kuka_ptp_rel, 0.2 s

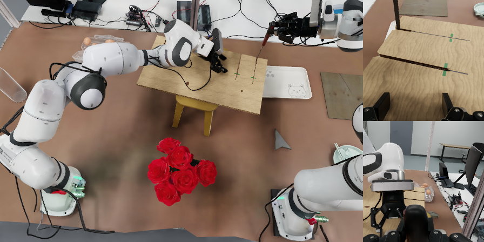R joints -6 2 2 -113 77 106 -121, 610 -325 466, 21 93 -32, 97 -17 15, 31. L joints -31 52 -26 -68 -23 150 62, 575 -171 257, 7 -74 -67, -100 -9 0, 71. Camera -206 -18 1196, 44 3 -90, 9 -100 2

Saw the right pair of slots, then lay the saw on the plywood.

R: PTP_REL {A1 0.01, A2 -0.35, A3 -0.08, A4 -0.11, A5 -0.11, A6 -0.18, A7 0.55}
R: GRIP(0.0)
L: GRIP(70.3)
